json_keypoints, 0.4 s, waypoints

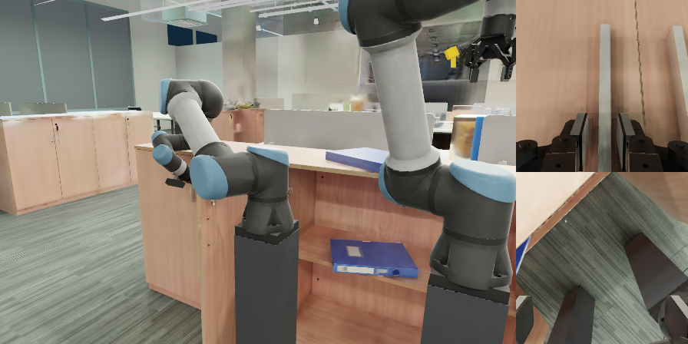R 325 -246 717, -2 3 -100, -67 -75 -1, 85. L 383 857 256, 76 0 -64, -1 100 0, 21. Camera -803 -215 678, 83 51 -22, 53 -85 0
{"right": {"points": [326.4, -249.1, 837.2, 359.5, -206.5, 717.9, 289.6, -284.7, 716.7]}, "left": {"points": [291.3, 856.6, 333.6, 382.8, 877.4, 256.1, 383.2, 836.7, 256.3]}}

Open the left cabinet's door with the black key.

{"left": {"points": [293.7, 857.9, 332.5, 385.2, 875.8, 255.1, 385.5, 841.2, 255.2]}}
